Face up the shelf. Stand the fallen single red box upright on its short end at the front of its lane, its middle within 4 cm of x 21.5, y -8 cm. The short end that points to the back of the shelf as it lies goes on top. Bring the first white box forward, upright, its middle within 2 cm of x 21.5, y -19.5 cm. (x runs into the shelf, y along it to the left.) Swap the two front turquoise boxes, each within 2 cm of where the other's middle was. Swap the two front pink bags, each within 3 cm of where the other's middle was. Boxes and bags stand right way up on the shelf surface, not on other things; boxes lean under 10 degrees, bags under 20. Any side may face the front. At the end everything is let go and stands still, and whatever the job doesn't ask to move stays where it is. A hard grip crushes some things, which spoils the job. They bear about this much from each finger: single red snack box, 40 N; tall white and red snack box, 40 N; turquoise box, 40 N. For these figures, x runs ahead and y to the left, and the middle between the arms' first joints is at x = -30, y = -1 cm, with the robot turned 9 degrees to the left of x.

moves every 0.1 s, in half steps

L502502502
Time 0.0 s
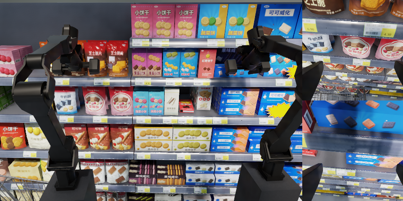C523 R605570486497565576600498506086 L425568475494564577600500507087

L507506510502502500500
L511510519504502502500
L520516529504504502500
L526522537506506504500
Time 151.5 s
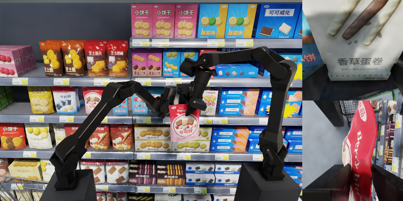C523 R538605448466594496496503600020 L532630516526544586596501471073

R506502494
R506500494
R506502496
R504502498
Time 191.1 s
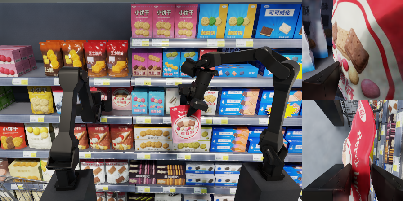C523 R539605446466594496496503600019 L421622515467520592594500534044

L499500490
L500500494
L500498494
L498498492
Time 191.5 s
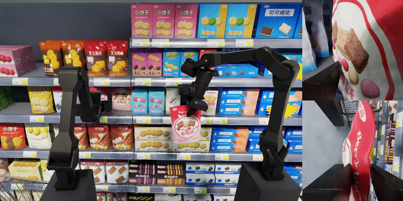C523 R539605446466594496496503600019 L421622514467520592594500534044

L497500490
L499500490
L497500490
L497498490
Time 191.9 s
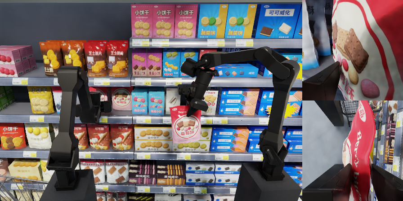C523 R539605446466594496496503600019 L421622512467520592594500534044

L500500492
L500498496
hold
hold
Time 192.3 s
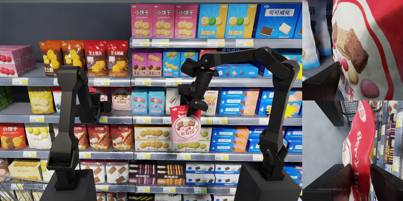C523 R539605446466594496496503600019 L421622511467520592594500534044

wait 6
L522502503500506500490
L585500508500518500490
L653500510500532500490
L692500502500540500490
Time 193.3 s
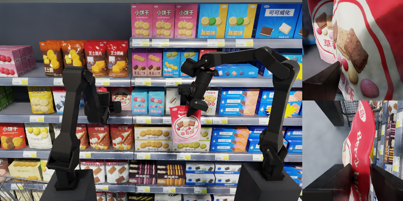C523 R539605446466594496496503600019 L441621512481520596598500519043

L680500489500538500490
L623500486500526500490
L552500493500512500490
L508502500
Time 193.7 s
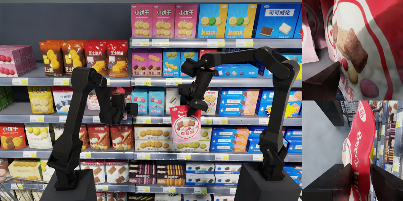C523 R539605446466594496496503600019 L462621510496520598600501503043

hold
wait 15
L498500504
L499502510
L501500514500498500490
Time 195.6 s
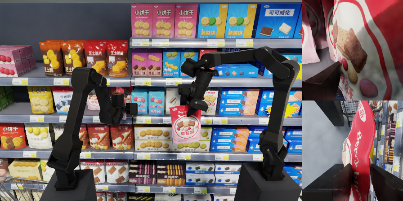C523 R539605446466594496496503600019 L461622511496520598600501504043

L501500512
L503502510
L500500508
L500498506
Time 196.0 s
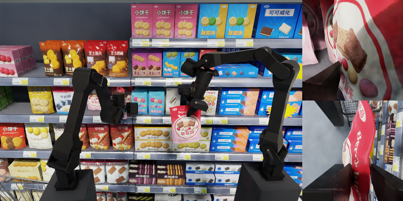C523 R539605446466594496496503600019 L462622513496520598600501504043

L500498508
L501500510
L503500512502498500490
L501498510
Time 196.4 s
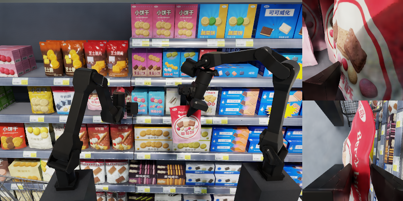C523 R539605446466594496496503600019 L462622515495520598600501505043

L501500510
L503500510
L500504506
L500506502
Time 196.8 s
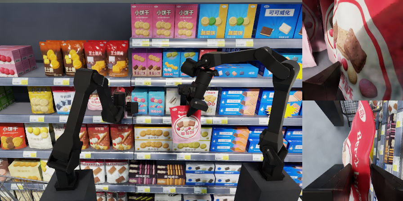C523 R539605446466594496496503600019 L462623516495520598600501505043

hold
hold
hold
hold
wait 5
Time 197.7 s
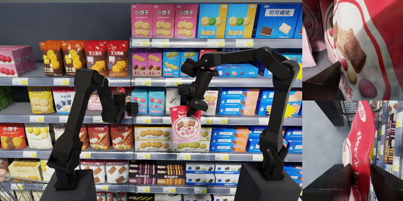C523 R539605446466594496496503600019 L462623516495520598600500505042

R494500506 L498500498500500500535
R489498513 L500500500500500500535
R487500515 L500504500498500500525
R489500513
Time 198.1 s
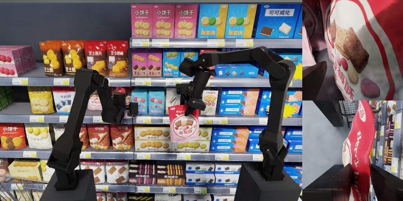C523 R538605448466594496496503600019 L462623516495520598600501505078

R491500511
R491500511
R493500510
R492498508
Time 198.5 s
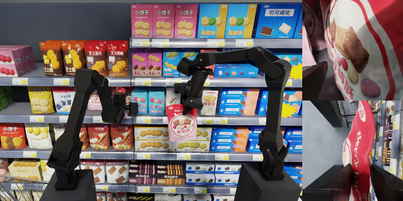C523 R535605451466594496496503600019 L462623516495520598600501505076

R494500508
R494500506
R494500506
R494500506
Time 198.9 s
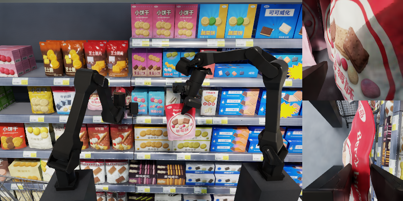C523 R534605452466594496496503600019 L462623516495520598600501505076

R494500506
R494498508
R494500506
R494500506
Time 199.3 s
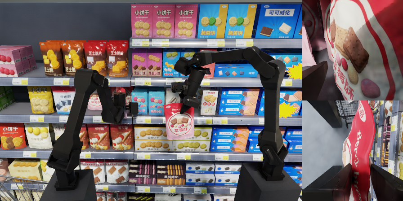C523 R533605454466594496496503600019 L462623516495520598600501505076

R494500506
R494498506
R494498506
R496500504
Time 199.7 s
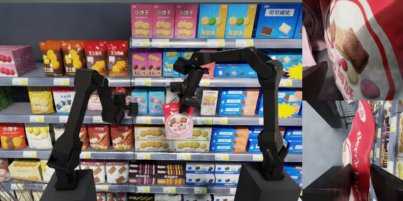C523 R532605455466594496496503600019 L462623516495520598600501505076

hold
hold
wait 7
L503502488
L514500457500506500500
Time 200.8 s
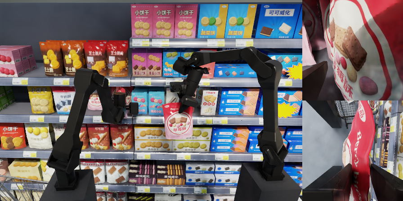C523 R532605455466594496496503600019 L462623514495520598600501505076

L524502423500512502500
L525500405500514500500
L519500409500514500500
L511498437500510500500
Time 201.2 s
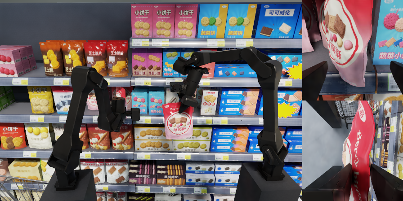C523 R532605455466594496496503600019 L467623497504520598600500496076

L503498474
L500498494
hold
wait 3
L508500498500504500500
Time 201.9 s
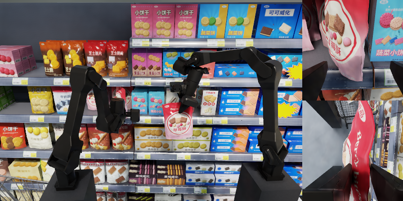C523 R532605455466594496496503600019 L467622495505520598600500495076

L525500489500514500500
L551500475498530500500
L576500458498544500500
L589498441498554500500
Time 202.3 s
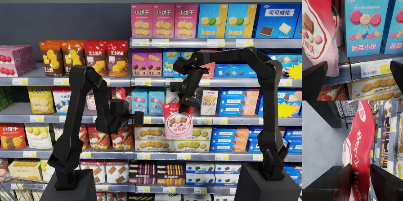C523 R532605455466594496496503600019 L476622491523521595597499477076

L598498423500562500500
L597498409500566502500
L591496399500568500500
L579496394500566500500
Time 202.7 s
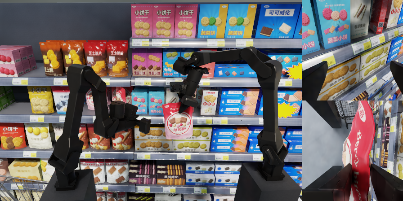C523 R532605455466594496496503600019 L497622470566522572574498432076

L566496392502560500500
L549494405502550498500
L534496424502538498500
L518498455500522500500
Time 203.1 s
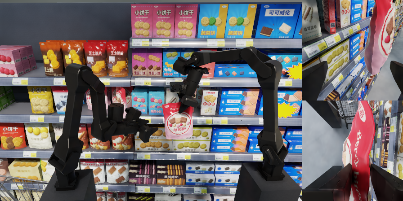C523 R532605455466594496496503600019 L506620452586520547549497413076

L507500482500510500500
hold
hold
hold
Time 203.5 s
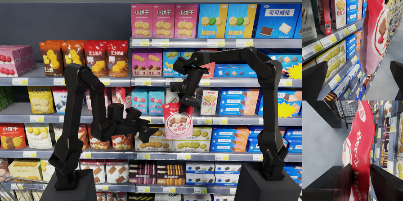C523 R532605455466594496496503600019 L506620451587519545547497412076

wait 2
R500500500500500502490
hold
R502502500500500500489
R502500500500500500493
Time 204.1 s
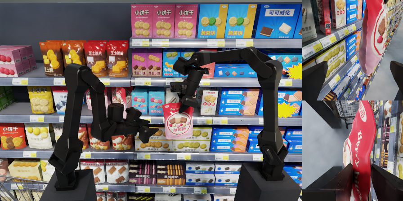C523 R532605455466594496497503600017 L506620451587519545547497412076

R500500500500500500493
R500500500500500500493 L516498503500502500500
L555496511502508496500
L597498517502514494500
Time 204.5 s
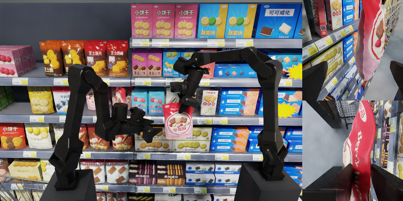C523 R532605455466594496496503600017 L513620452589518542543498410076

L621500514502516492500
L618500504500514492500
L582504500500510494500
L536502500
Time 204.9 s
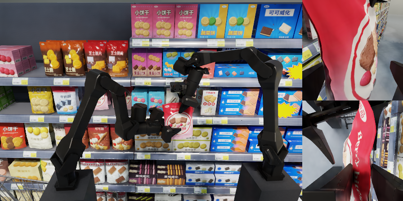C523 R532605455466594496496503600017 L532621453593514534535496406076

L506502502
hold
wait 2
L500500500500500500492
L500500502500500500492
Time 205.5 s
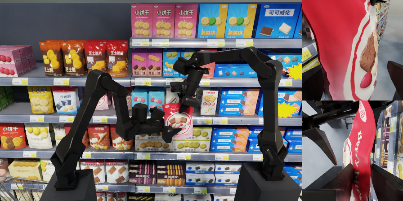C523 R532605455466594496496503600017 L532621453593514534535496406068

L500500500500500500485
L500498500500500500485
L498502500500500500485
L502500498500500500485
